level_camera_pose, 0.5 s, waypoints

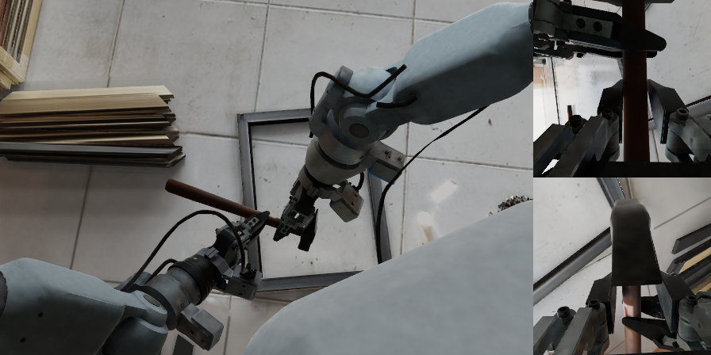R 22 1054 234, -39 83 -39, -26 -51 -82, 32. L -5 1047 248, 60 49 63, -22 86 -47, 20. Camera 1204, 0 96 29, 100 0 0
R506764308461583461474449418032 L499762312560549563478586453020

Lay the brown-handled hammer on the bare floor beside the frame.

R506764309461583461473449418000 L499762312560549563479586454000
